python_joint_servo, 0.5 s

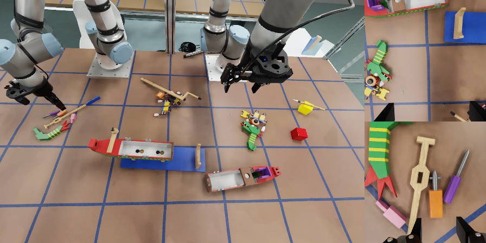R joints 45 -88 138 -141 -89 -8, 358 -541 47, 0 -1 -100, -61 -80 1, 45. L joints -91 -88 -96 -86 91 -1, 477 239 325, 0 2 -100, 0 -100 -2, 88. Camera 816 17 706, -50 7 -86, 2 100 6
right.servo_j([0.787, -1.529, 2.400, -2.467, -1.560, -0.132])
right.gripper.move(0.045)
left.servo_j([-1.590, -1.534, -1.672, -1.502, 1.596, -0.014])
left.gripper.move(0.088)

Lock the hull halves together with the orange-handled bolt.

right.servo_j([0.801, -1.443, 2.425, -2.578, -1.578, -0.120])
right.gripper.move(0.026)
